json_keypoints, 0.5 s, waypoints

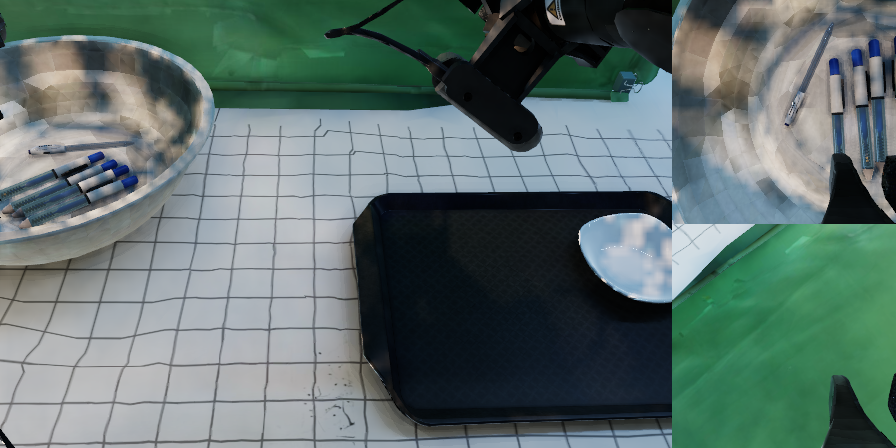R 429 -71 322, 88 20 -43, 9 82 57, 26. L 507 406 156, 49 -12 -86, -76 -54 -36, 22. Camera 9 48 518, 67 -3 -74, -1 -100 3
{"right": {"points": [323.6, -95.0, 373.9, 427.2, -90.0, 309.1, 431.4, -52.1, 335.5]}, "left": {"points": [447.8, 420.7, 259.5, 490.8, 395.0, 148.5, 522.5, 417.4, 163.3]}}

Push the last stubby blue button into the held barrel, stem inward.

{"right": {"points": [323.4, -95.0, 373.8, 427.0, -90.0, 309.0, 431.3, -51.9, 335.5]}, "left": {"points": [435.7, 419.9, 289.3, 486.3, 395.2, 181.3, 516.7, 417.5, 198.5]}}
